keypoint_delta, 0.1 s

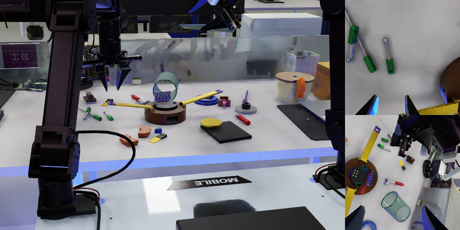R 68 154 1144, -78 62 11, -46 -68 57, 60. L -166 340 1144, -2 99 14, 94 -3 33, 28. Camera 437, 0 35 94, 100 -1 0

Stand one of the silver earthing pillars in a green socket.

R536460486465458449486472487 L488536520497503474509500468
